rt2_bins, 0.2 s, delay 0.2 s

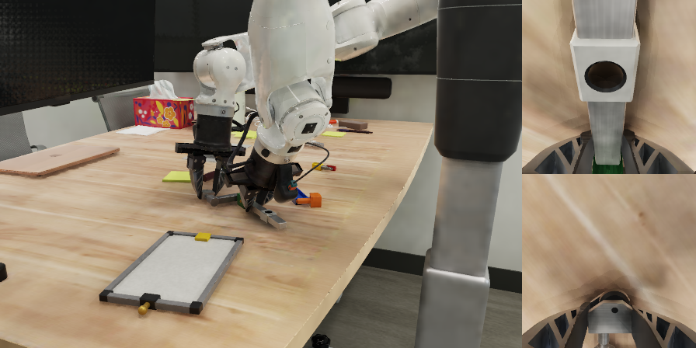R 462 167 21, 8 15 -99, -60 -78 -17, 27. L 356 181 14, 45 -34 -83, 61 80 1, 16. Camera 28 880 294, 39 -88 -27, -91 -40 0

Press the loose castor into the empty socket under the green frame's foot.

0 125 130 129 125 125 120 255 128 129 127 129 129 128 255
